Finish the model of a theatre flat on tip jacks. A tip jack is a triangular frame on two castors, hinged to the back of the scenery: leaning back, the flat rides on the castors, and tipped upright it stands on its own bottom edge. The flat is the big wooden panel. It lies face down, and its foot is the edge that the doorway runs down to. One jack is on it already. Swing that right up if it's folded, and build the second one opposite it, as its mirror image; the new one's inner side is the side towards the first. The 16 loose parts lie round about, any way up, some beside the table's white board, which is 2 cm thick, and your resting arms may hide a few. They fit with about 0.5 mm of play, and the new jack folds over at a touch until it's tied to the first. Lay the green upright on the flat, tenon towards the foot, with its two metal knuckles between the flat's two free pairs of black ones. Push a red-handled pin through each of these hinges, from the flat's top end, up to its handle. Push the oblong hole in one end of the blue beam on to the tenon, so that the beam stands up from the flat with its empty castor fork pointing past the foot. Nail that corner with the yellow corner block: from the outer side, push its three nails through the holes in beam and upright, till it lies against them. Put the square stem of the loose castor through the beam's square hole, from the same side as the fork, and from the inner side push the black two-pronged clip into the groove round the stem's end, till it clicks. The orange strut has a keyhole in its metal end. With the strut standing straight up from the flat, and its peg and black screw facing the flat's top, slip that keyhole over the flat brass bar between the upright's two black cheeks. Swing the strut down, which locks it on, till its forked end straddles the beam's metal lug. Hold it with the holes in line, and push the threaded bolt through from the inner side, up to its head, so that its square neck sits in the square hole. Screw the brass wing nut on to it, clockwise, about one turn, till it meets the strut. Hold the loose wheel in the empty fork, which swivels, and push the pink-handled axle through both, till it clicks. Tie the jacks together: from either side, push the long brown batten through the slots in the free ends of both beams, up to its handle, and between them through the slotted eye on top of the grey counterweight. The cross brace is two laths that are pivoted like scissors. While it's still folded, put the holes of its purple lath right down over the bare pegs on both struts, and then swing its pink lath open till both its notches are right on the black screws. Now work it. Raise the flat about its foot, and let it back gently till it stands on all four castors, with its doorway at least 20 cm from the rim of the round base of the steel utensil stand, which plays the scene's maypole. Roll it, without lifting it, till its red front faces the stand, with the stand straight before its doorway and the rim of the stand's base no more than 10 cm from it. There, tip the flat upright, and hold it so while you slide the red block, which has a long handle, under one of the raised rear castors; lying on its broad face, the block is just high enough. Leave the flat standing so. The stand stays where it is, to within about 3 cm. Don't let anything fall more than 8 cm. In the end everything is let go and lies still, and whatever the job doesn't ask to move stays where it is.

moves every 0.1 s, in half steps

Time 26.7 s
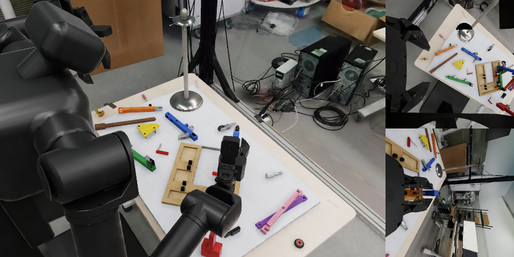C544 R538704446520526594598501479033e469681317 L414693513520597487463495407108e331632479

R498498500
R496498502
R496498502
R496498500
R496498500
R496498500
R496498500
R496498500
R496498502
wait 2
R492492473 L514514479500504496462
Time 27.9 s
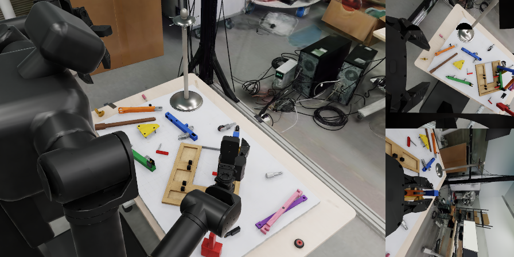C544 R538703445520526594598501479034e468681316 L415693512521597487462496407106e331632479

R486484445 L527530456497508492462
R486484427 L534538441495512490466
R493492454 L521522464498508494479
R497500484 L521520464498506496494
L531530456497508492500
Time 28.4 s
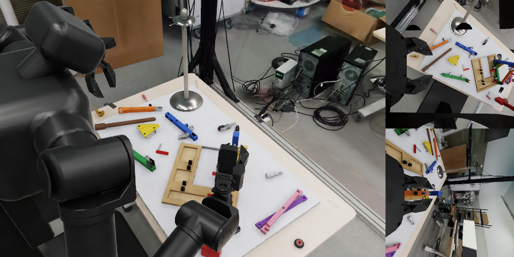C544 R536701435520526594598501479034e465678307 L420700504525596485457497410070e331634477

L534536443495510492500
L534536443495510492500
L536536443495512490500
L534536443495512490500
L534536443495510492500
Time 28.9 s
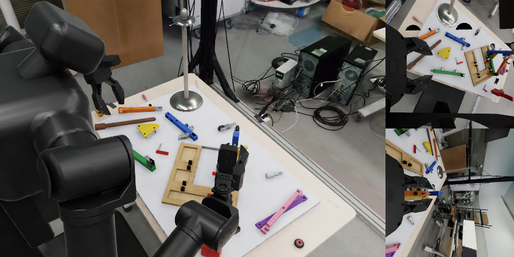C544 R536701435520526594598501479034e465678307 L430711489530593479448497415070e332638477

L536536441495510492500
L536534443495512492500
L534534443493512490500
L534536445495510490500
L528536450496508494500
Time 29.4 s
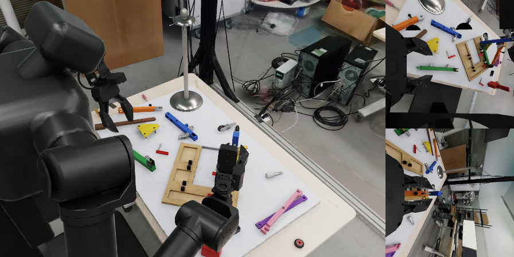C544 R536701435520526594598501479034e465678307 L438720475535590472440499420070e336640480

L520522466496506496500
L516516475498504496500
L518516475500504496500
L516516473498506496500
L515512481498504496500
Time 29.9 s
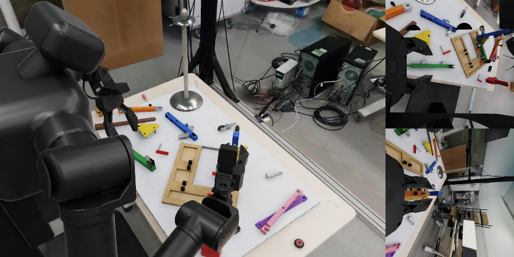C544 R536701435520526594598501479034e465678307 L442725468536588469437499423070e339642483

L511510485498502496500
L511508487
L509508489500502498500
L507506491
L507506491500502498500
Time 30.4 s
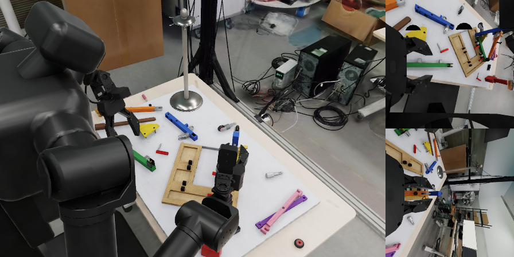C544 R536701435520526594598501479034e465678307 L444727465537587468435499424070e341643484

L510504493
L508504495
L506502498
hold
hold
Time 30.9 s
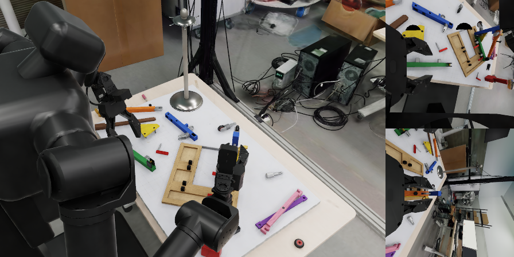C544 R536701435520526594598501479034e465678307 L445728464537587468435500424070e342644485

hold
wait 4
L504522498500502498484
L508542495500502498484
L506546494498500502487
L508534493498500500495
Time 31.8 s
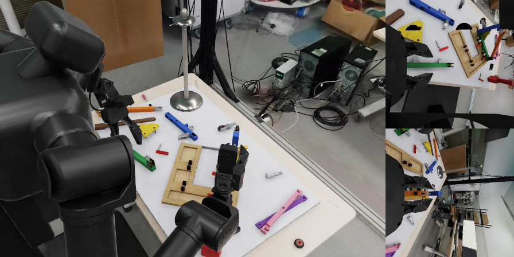C544 R536701435520526594598501479034e465678307 L446735463538587467434500424055e344646485

L508526495
L506522496
L506518496
L504512496
L504510496
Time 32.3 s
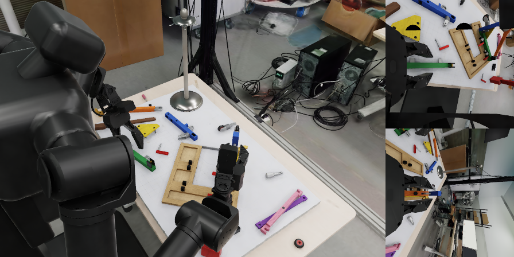C544 R536701435520526594598501479034e465678307 L447740463538587467434500424055e346650484

L504510498
L504512496
L504512496
L504508496
L504502498500500500460
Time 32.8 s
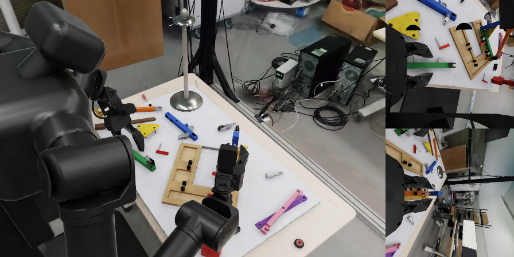C544 R536701435520526594598501479034e465678307 L448742462538587467435500424051e346652484

L502500500500500500460
L502500500500500500460
L502500498500500500472
L500500498500500500481
L500500498500500500481
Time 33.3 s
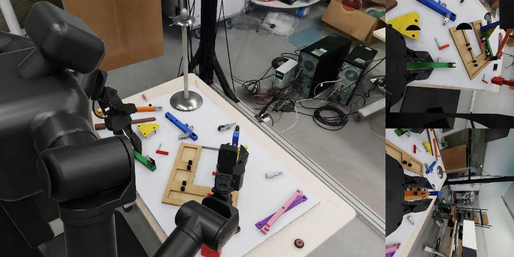C544 R536701435520526594598501479034e465678307 L448742462538587467434500424020e347651484

L500500498500500500481
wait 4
R487514487490494501540 L506472496500504500490
R472528472480490504540 L511442491500510500490
R470528468480490502540 L519430491500512498490
R465532465478488502540 L535454483500522498490
